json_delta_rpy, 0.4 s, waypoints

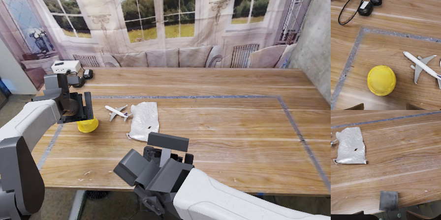R 286 24 136, 74 -14 -65, -20 -98 -1, 74. L 522 360 108, 68 13 -73, 20 -98 0, 74. Camera 40 18 669, 69 2 -72, 2 -100 -1

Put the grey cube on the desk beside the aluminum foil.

{"right": {"position": {"x": 3.0, "y": -7.6, "z": -16.4}, "rotation": {"roll": -1.6, "pitch": 0.4, "yaw": -1.3}}, "left": {"position": {"x": -2.9, "y": 4.2, "z": -15.5}, "rotation": {"roll": -0.6, "pitch": 2.1, "yaw": 1.2}}}
